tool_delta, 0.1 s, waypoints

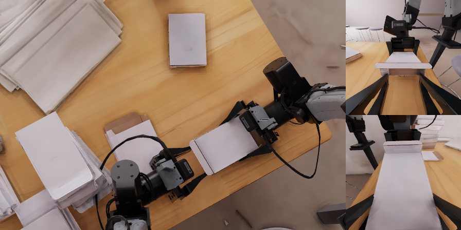R 139 1248 198, -81 32 -49, -52 2 86, 86. L 52 1216 148, 84 23 49, 51 -1 -86, 62. Camera 1264, 0 98 20, 100 0 0

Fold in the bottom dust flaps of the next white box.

R500501499500501501498 L506500478500501502499
